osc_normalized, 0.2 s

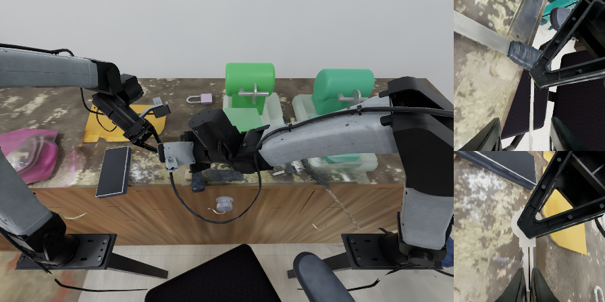R 234 141 101, 38 78 -51, 72 10 69, 7. L 239 190 101, -39 -67 -64, -62 -32 71, 36. Camera -80 6 535, 58 0 -81, 0 -100 0

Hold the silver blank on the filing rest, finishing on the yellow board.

[0.000, 0.000, 0.000, 0.000, 0.000, 0.000, 1.00, -0.002, -0.002, -0.003, -0.004, -0.005, -0.001, 0.27]
